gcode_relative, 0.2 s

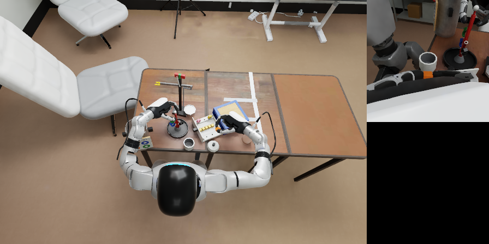R 305 -180 152, -24 86 -45, 96 28 2, 13, tips -19 122 166, -20 145 170, -20 111 95, -39 113 88, -57 125 83. L 374 34 154, -19 -78 -60, 96 -28 6, 27, tips 5 115 170, 5 155 172, 13 112 98, 34 115 95, 53 125 92. Camera -173 -20 1067, 49 1 -87, 4 -100 0

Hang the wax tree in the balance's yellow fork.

T1 G91 G1 X0.0 Y0.0 Z0.0 A0.0 B0.0 C0.0 S9.2
T2 G91 G1 X0.0 Y-0.2 Z0.5 A0.0 B0.0 C0.0 S17.6
T2 M100 (thumb) 0.0 1.1 -0.5
T2 M100 (index) -0.1 -2.5 -1.0
